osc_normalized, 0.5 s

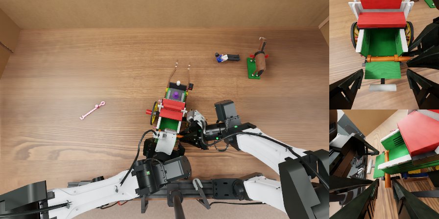R 188 -42 92, -5 90 -44, 83 -21 -52, 30. L 167 20 96, 67 -19 -72, -25 -97 1, 92. Camera 59 26 791, 32 0 -95, -2 -100 0

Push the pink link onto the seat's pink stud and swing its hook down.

[0.014, -0.116, 0.076, -0.004, 0.011, -0.006, 0.32, -0.037, 0.014, 0.057, 0.000, -0.002, 0.001, -1.00]
